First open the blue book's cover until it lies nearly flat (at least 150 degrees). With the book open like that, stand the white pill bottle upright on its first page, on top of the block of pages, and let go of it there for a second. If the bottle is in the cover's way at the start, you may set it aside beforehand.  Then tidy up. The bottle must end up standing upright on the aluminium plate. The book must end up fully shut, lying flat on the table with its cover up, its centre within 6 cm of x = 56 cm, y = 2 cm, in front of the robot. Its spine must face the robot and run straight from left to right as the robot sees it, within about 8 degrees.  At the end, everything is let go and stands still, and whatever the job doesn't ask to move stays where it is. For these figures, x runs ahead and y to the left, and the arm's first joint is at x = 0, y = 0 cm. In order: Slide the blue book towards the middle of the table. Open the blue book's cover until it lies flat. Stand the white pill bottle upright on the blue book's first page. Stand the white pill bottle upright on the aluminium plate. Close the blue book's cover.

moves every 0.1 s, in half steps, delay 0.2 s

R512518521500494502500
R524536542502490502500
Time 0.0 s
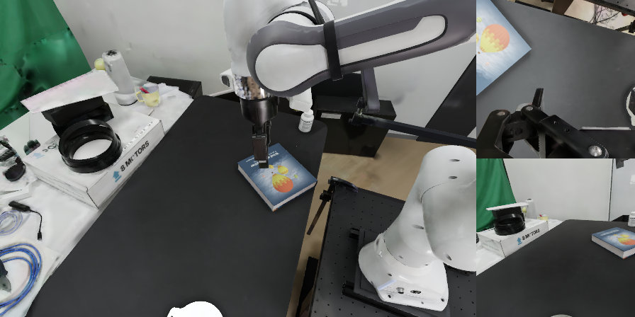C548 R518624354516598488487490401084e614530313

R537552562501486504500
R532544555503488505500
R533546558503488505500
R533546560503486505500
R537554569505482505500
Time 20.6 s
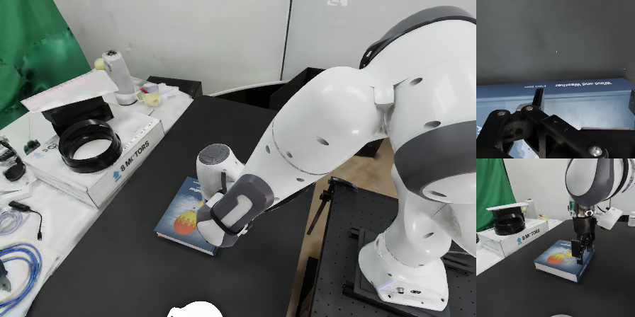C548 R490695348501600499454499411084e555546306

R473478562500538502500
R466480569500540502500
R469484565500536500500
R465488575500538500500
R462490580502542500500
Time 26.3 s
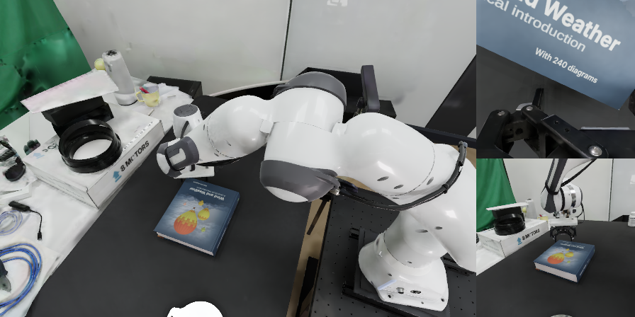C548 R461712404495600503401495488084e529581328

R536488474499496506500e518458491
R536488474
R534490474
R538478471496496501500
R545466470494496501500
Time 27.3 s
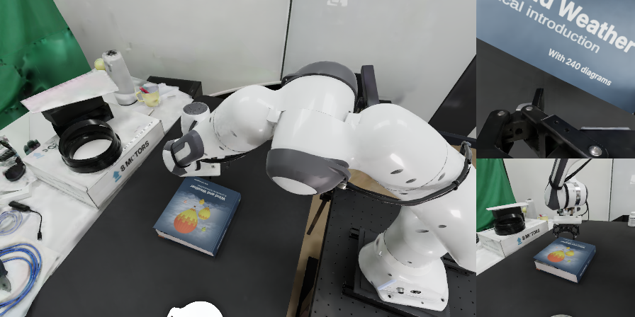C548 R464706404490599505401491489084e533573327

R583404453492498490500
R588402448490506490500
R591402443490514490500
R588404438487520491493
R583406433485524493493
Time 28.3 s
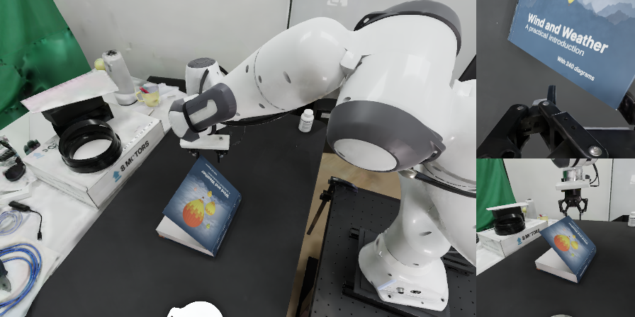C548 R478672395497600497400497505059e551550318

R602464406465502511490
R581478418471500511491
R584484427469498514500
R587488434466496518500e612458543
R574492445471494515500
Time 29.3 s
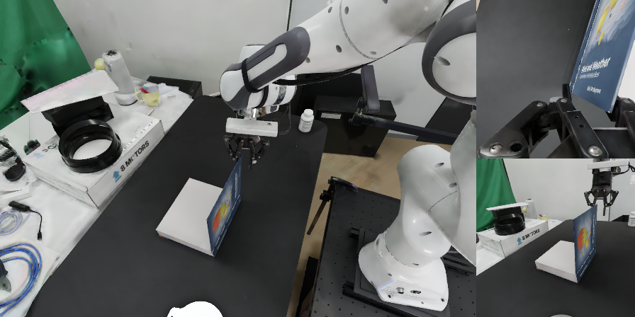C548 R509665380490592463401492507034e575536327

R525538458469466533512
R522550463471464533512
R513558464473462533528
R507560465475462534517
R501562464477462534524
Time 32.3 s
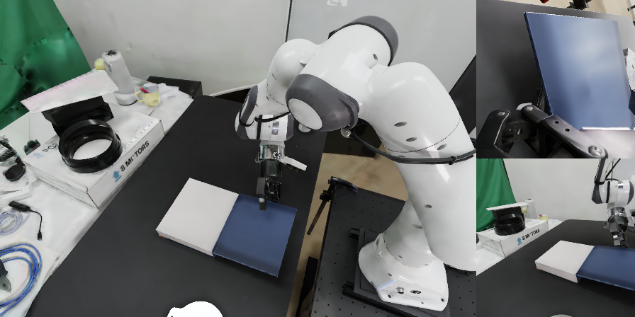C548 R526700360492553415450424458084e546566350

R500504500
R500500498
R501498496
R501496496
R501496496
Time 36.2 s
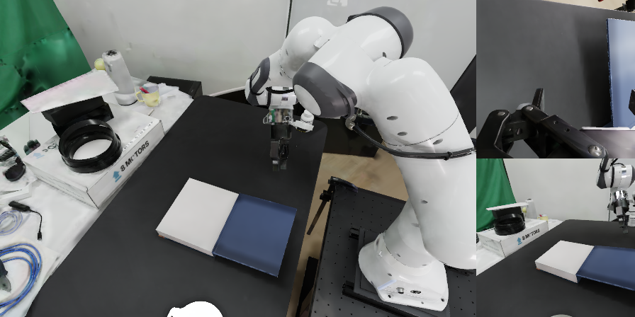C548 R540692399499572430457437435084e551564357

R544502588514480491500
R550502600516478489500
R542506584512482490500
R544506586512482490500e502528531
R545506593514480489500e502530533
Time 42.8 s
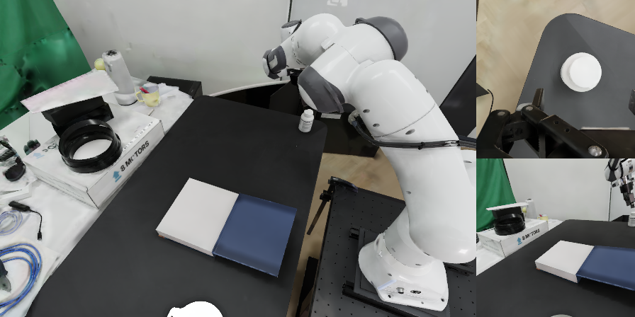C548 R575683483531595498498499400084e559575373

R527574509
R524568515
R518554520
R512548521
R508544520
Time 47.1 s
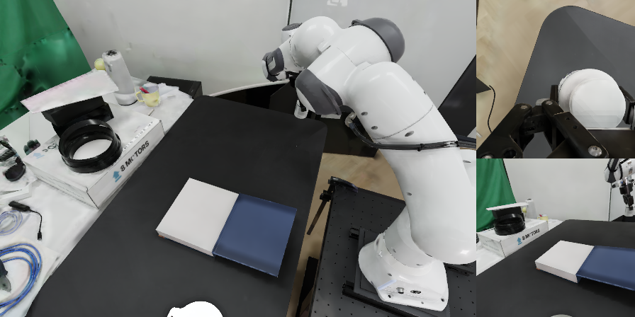C548 R572683482529596500497501400056e557575371

R466472406497514493490e494436440
R462470405499516496490
R453470399498518498490
R463470407498514498490
R462470405498514498490
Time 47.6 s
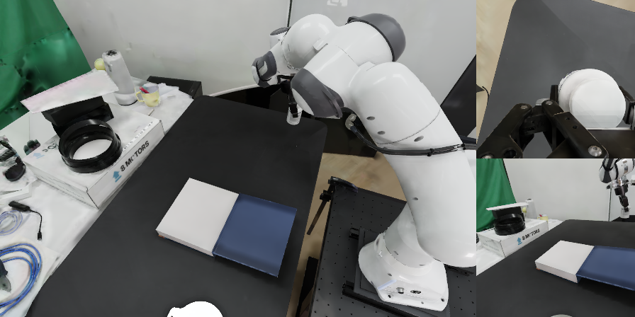C548 R562683471530595497489500401056e553571364

R462470403498516498490
R459470398499518496490
R469470410497514495490
R467472408497514495490
R465472407499516496490
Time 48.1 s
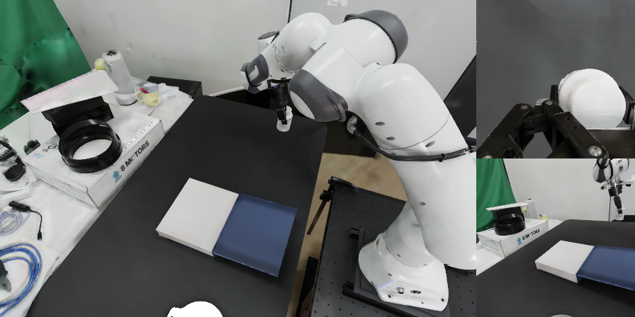C548 R550683460529596495482500402056e550567357

R460472402499516496490
R471472411498514498490
R469472408498514498490e518446451
R468472406498516498490
R461472400498518498490
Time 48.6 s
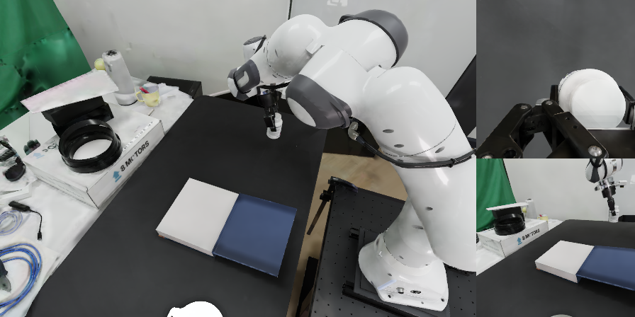C548 R539683449529595493476500403056e547565351

R469474410496514497490
R465474407496514497490
R463476407498514498490
R458476402498516498490
R469478412498514498490
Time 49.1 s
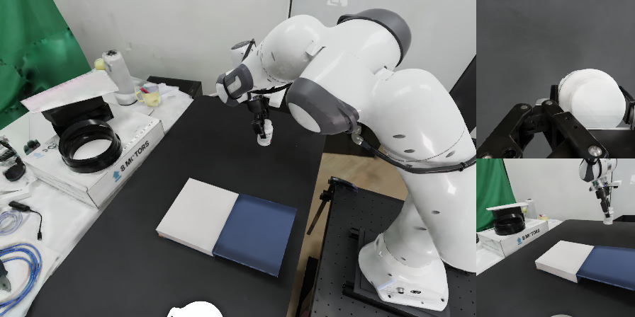C548 R528682439529595491469500405056e546562345

R465478409496514499490
R463478407496516499490
R456478402496518499490
R465478411498516502490
R461478411498516502490e525458468
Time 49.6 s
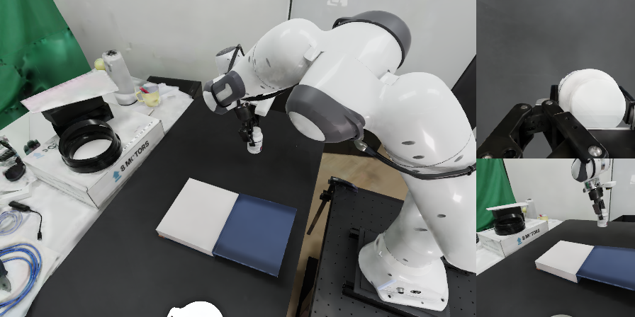C548 R518682428529595489463501407056e544561340

R459478408498518502490
R454478401496520501490
R466476414496516501490
R462474415496516501490
R458476414496516501490
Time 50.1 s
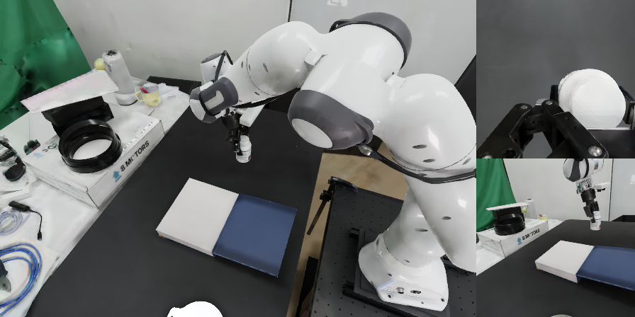C548 R507683416528595488456501410056e543560335

R451476409498518500490
R461474421498516500490
R457474420498516500490
R455474420498518500490
R447474416496518499490
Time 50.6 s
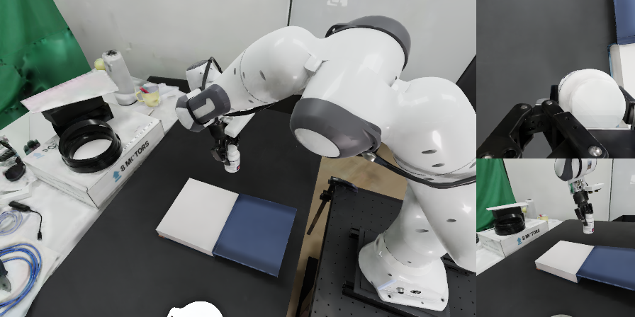C548 R496683405527595486450501414056e542560331

R459476427496516499490
R458478426498516498490
R456480426498516498490
R450482423499518496490
R460482433499516496490
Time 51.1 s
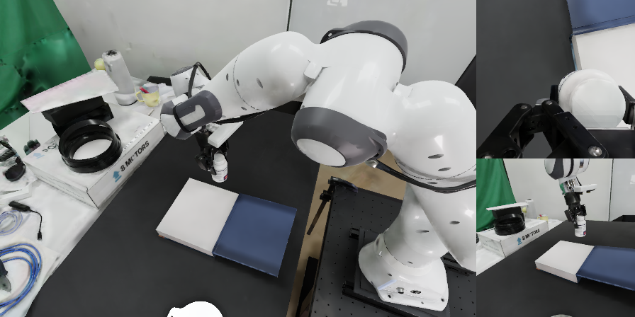C548 R485682393524595483443499418056e541560328

R465486442501514496490e502494488
R471488451501512496490
R476490456501512496490
R481488464501510496490
R486488469501510494490
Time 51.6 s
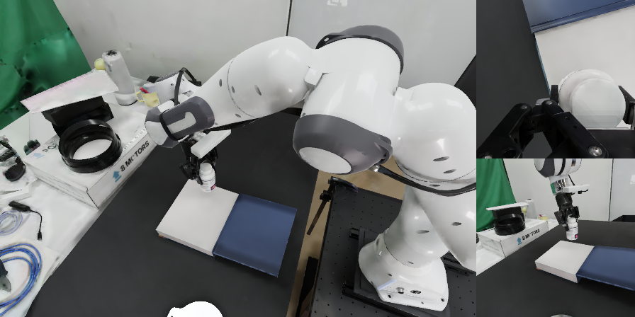C548 R476681383522595481438498421056e540561325

R489488471501510494490
R493490474501510494490
R493490474501508496490
R495490475501508496490
R495490475501508496490
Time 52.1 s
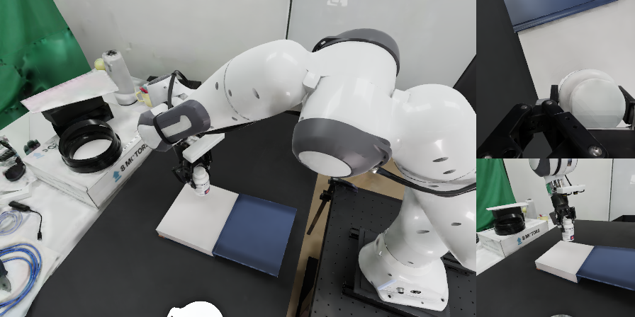C548 R472681379522595480436499423056e540562325

R496488477501508494490
R502488480501506494490
R505488485501506494490
R507490485501506494490
R509490487501506496490
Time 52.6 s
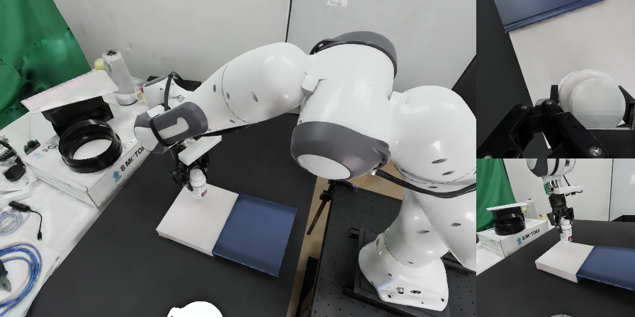C548 R469681377522595479435498424056e539562324

R509488487501504496490
R508488489
R508488491
R507490497
R506490499
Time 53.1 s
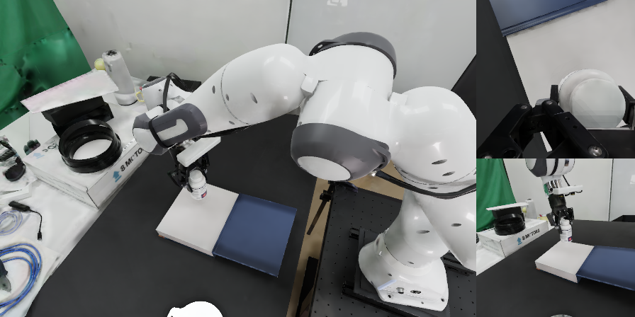C548 R469681375523595479434499425056e539562324

R508492502
R506494499
R506494499
R507496497
R506500499
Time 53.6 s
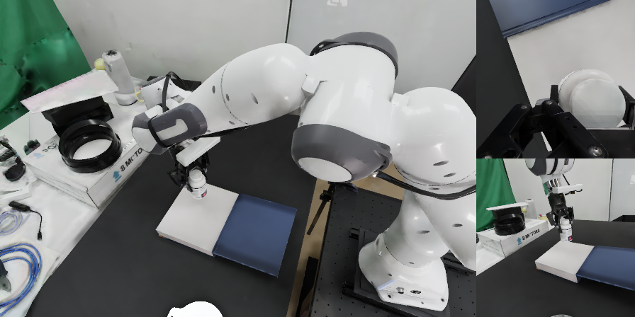C548 R470680375523595479433500426056e539562323

R508502500
R506502499
R504502499
hold
hold
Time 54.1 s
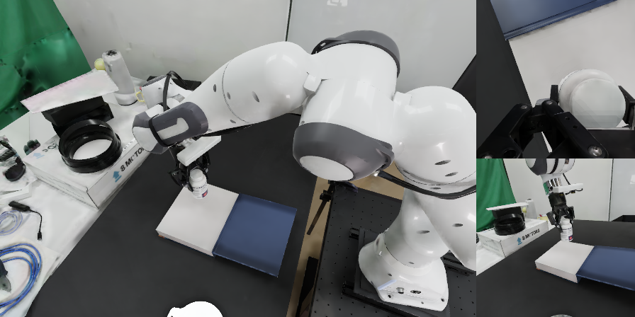C548 R470680375523595479433500426056e539561323

hold
hold
hold
hold
hold
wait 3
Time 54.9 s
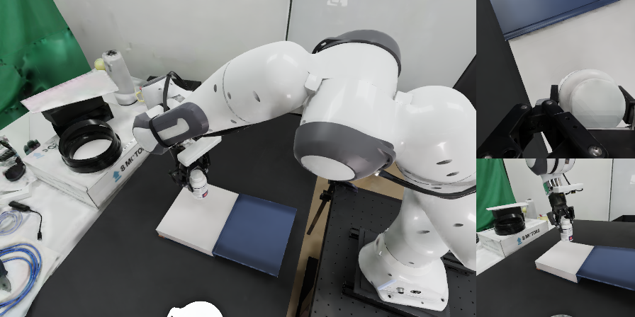C548 R470680375523595479433500425056e540561323

R500522500
R500540500
R500550502
R499554504
R496554507
R492550511
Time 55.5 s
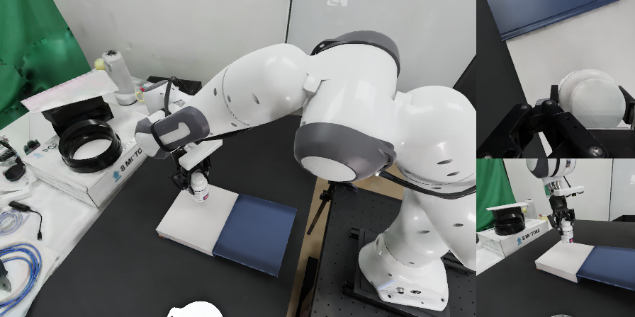C548 R471683374523595480434500425056e539562323

R490544510
R488534510
R488532510
R486532507
R486536507
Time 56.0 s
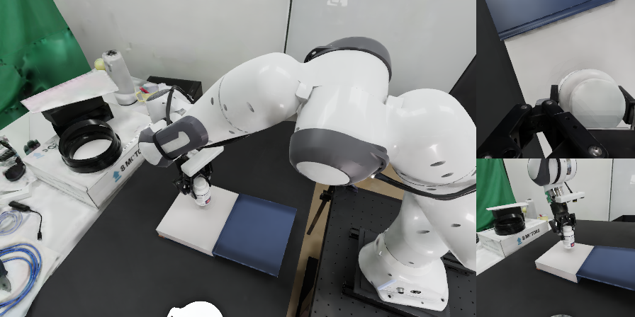C548 R472688374524595481434502425056e538564323

R486538507
R486534507
R484530507
R484524507
R484520507
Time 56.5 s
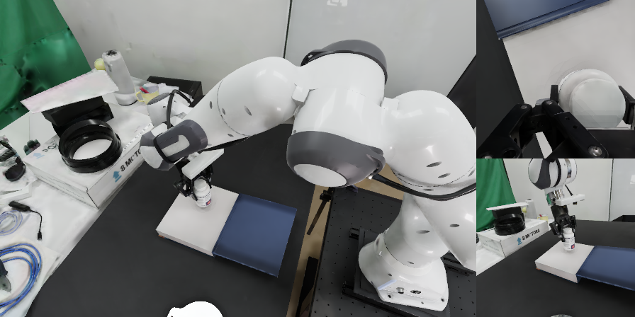C548 R472691374524595481434502425056e537565323

R484520507495502503528
R484520507495502503528
R486518509498500502528
R486514509498500502521
R491508506500500500510
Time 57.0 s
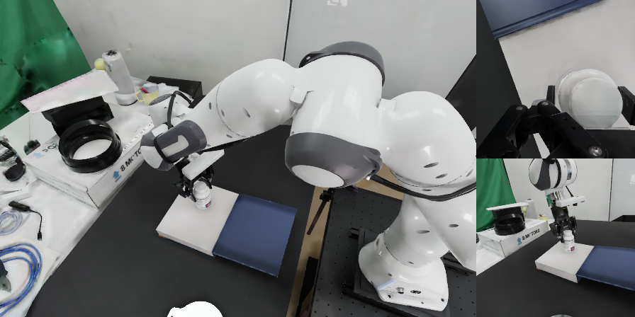C548 R472692374523595480433501426068e536566323

R496504501
hold
R503496496
R503494495
R503494496
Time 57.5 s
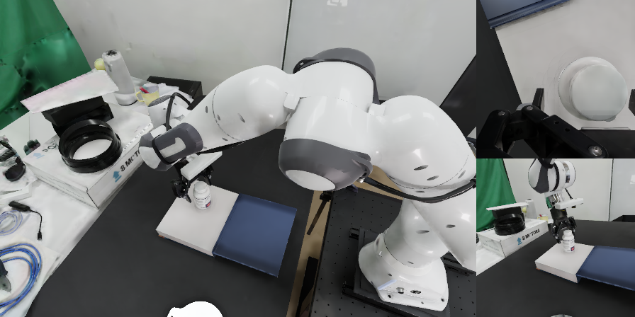C548 R470694376523595480433500426084e535568324

R505494497
R504496499
R504496499
R502496498
R502496498
R502496498
R502496498
R502496498
R501496496
R501498496
R501498496
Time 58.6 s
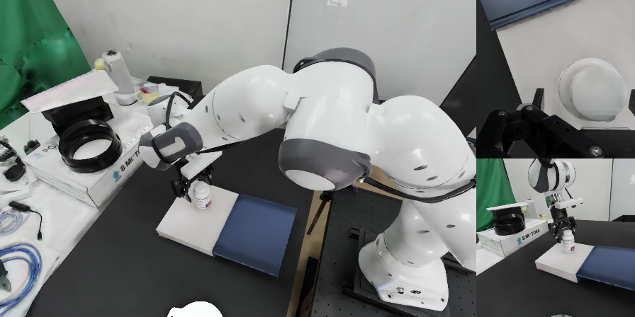C548 R470694376523595480433500426084e535568324

R503498496
hold
hold
hold
hold
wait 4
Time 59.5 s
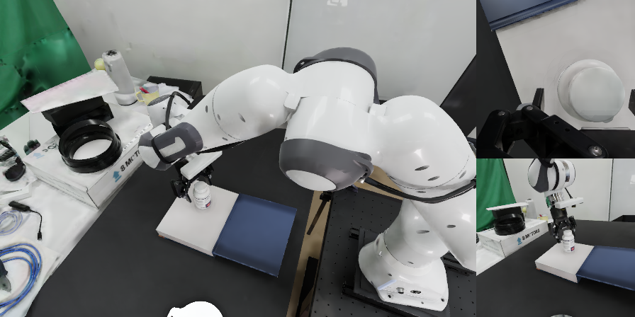C548 R470694375523595480433500426084e535568324

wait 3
R502500498
R509500498
R509498496
R507498497
hold
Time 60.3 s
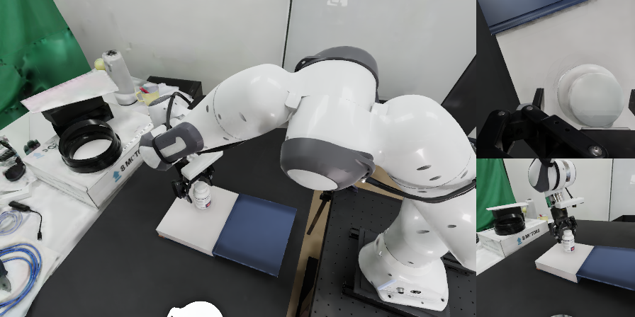C548 R471693374523595479433500426084e535567324

R502500502502498500460
R501502504502498500460
R501502506502498500460
R501502504500498500460
R499500504500498500460
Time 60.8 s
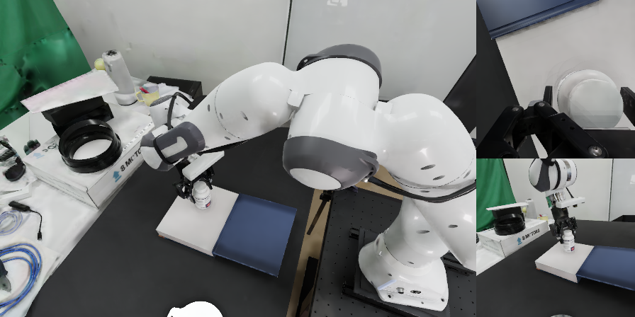C548 R472693374523595479433500426062e536566323

R499500504500498500460
R499500504500498500460
hold
hold
hold
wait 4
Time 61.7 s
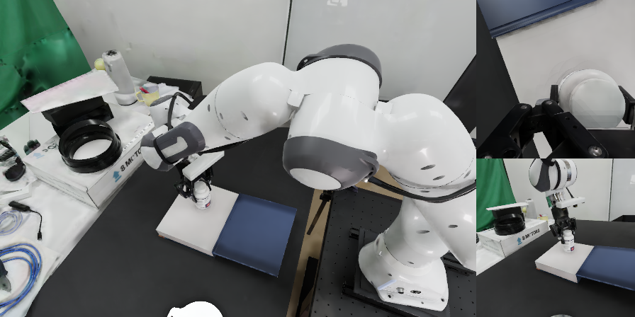C548 R472693374523595479433500426056e536566323

hold
R502456490
R502410478500502500490
R504404448500510500490
R507414416498518500490
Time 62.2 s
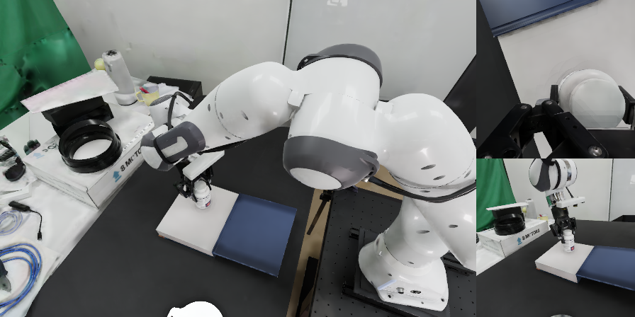C548 R472692374523595480434500425056e537565323

R515438395498524498490
R521466413499520496490
R523484415499520496490
R521494414500524498490
R516496407502528498490
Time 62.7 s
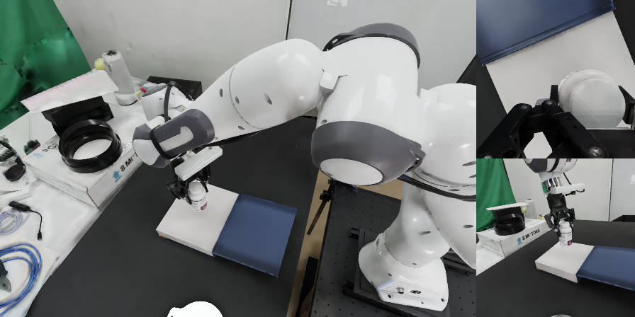C548 R471679362521595477428499430056e543557318

R512494419500524500490
R509490412500524502490
R508490408497528504490
R506490397497532504490
R507488414497526504490
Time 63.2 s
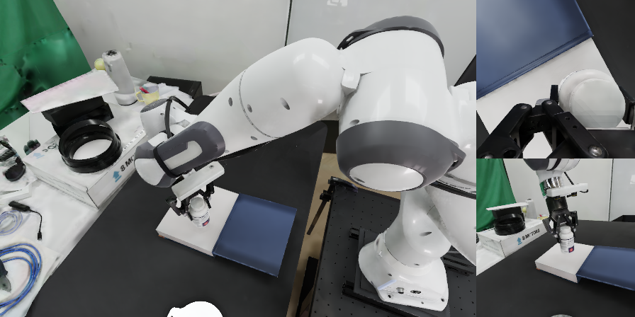C548 R473680348521595477422502438056e547552312

R505488411497526504490e541466490
R504488407497528505490
R505488395495532505490
R505488411495528503490
R506488407495528503490
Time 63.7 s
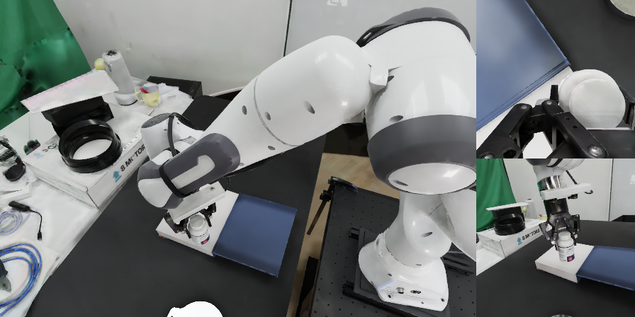C548 R474680334518595476415503448056e552548309

R505488403495528503490
R505490395495530503490
R505490411495526503490
R506488409495528503490
R504488407495530503490
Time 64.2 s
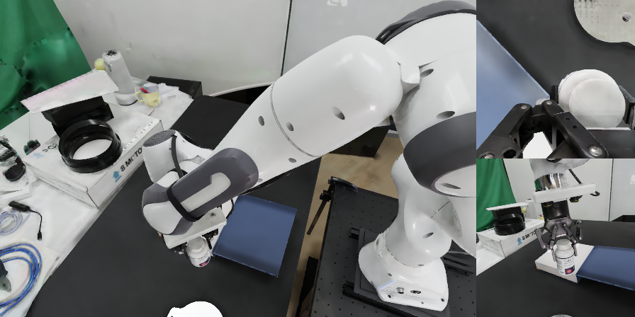C548 R475680318514596474409502459056e557545306

R505486401495530503490
R505486413495526503490
R506486420495524503490
R504488429495524503490
R504488438493522503490
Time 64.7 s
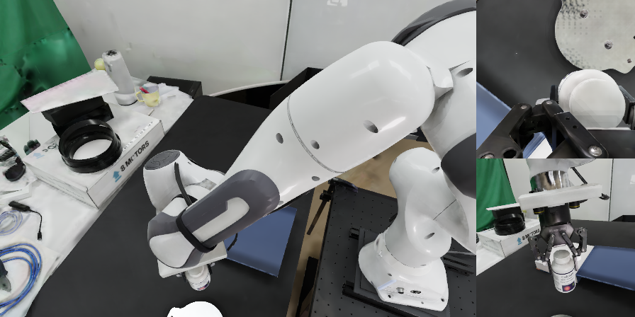C548 R476680303510596473404502471056e561543302

R503488444493520503490
R503488452496518501490
R502486458496518501490
R500486459496516501490
R500486461495516503490
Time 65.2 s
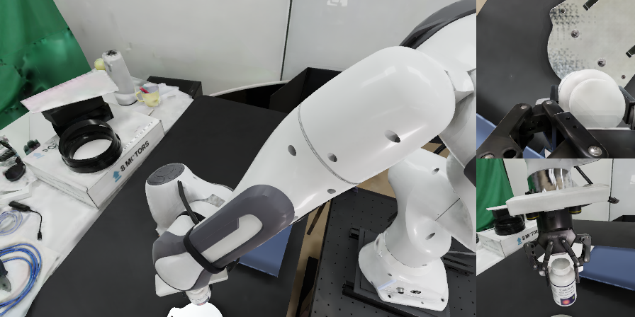C548 R477680296508596472403502477056e563542301

R502486462493516503490
R502488462493516503490
R502488468494514501490
R501488474496512501490
R500486478496510501490
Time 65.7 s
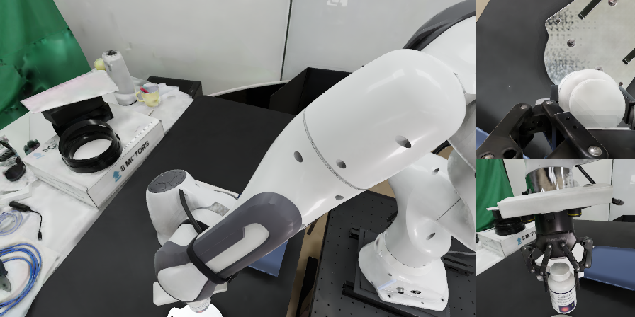C548 R477680292507596472402501480056e564542300

R500486482496510501490
R500486482496510501490
R499488484496510501490
R501488484495508503490
R502492488496506501490
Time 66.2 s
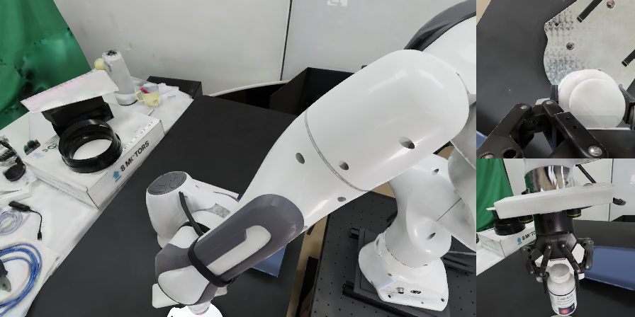C548 R477680290506596472402501482056e564542300

R503496495
hold
hold
hold
R498502502
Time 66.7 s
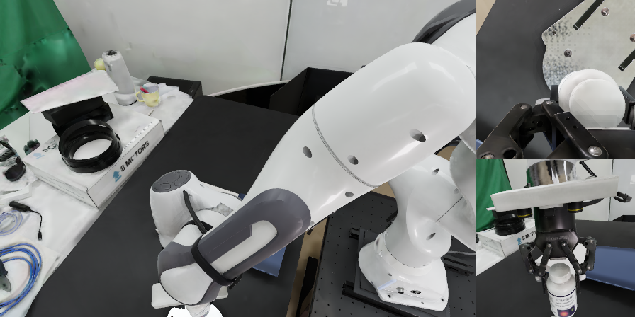C548 R477678289505595469401500485056e565541300

R498502502
R498502502
R498502502
R498502502
R498502502
R498502502
R498502502
R498502502
R498502502
R498502502
R498502502
R498502502
R498502502
R494528487
R493554472
R493568466
R493580476
R490576488
R486564497
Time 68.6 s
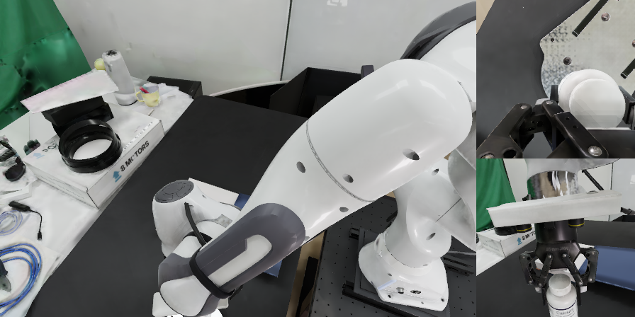C548 R478683285504595468401500487056e563542298

R485552501
R485540501
R485532501
R488526500
R488524500
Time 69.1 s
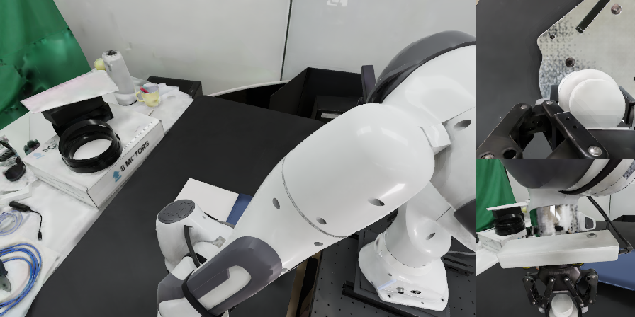C548 R478694283505595470401501487056e557548294

R490526500
R490526500
R490524500
R490518500
R490512500
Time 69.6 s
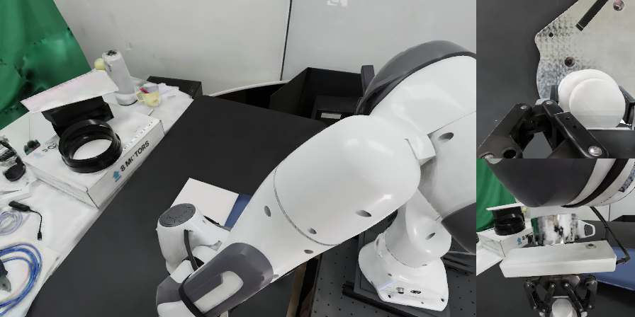C548 R478697283505595470401501487056e555550293

R490508500
R490506500
R492506500500496502528
R496506499500498502528
R498504500500498500528
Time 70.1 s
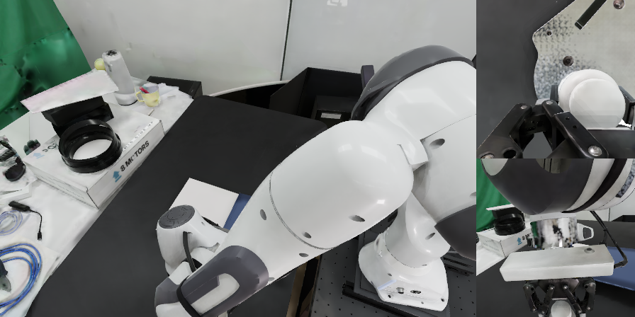C548 R477698283505595469401501486056e554551292

R500502500500500500521
R502502500500500500510
hold
hold
hold
